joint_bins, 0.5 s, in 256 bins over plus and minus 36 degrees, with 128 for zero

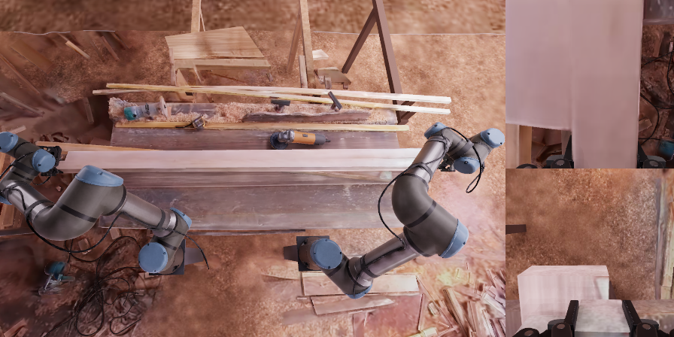R joints -136 -124 -73 -74 92 45, 400 -947 140, -1 1 -100, -100 1 1, 41. L joints -28 -113 -91 -65 90 152, 415 839 137, -1 -1 -100, -100 1 1, 45. Camera 9 -29 1357, 30 -3 -95, -2 -100 2

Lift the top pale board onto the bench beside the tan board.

123 138 111 134 128 123 5 138 133 120 131 128 138 13
